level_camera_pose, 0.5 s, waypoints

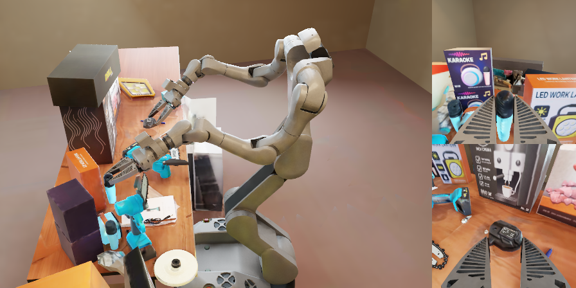R -311 1158 1913, -64 62 -45, -58 -1 81, 67. L -394 1038 1291, -81 28 -51, -54 -1 84, 35. Base. Camera 1228, 0 56 83, 100 0 0
R422790728436562455442499581067 L401759573419528449446499584035 B500500500

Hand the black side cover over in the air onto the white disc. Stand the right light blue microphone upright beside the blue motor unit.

R422789728436562454442500581050 L392765619404529494493500600025
